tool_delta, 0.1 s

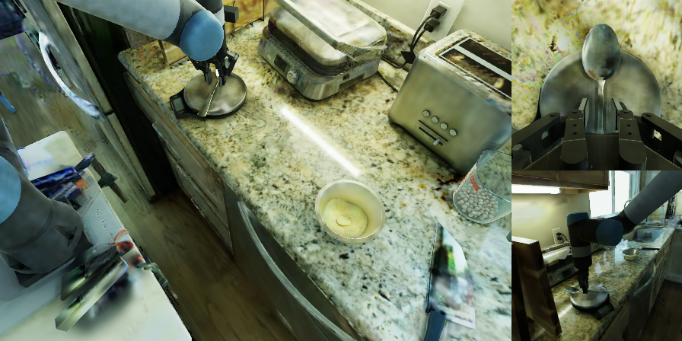R -106 558 659, 0 100 0, 96 0 -29, 28. Camera 620, 0 83 55, 100 0 0

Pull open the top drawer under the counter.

R499499498501500500501
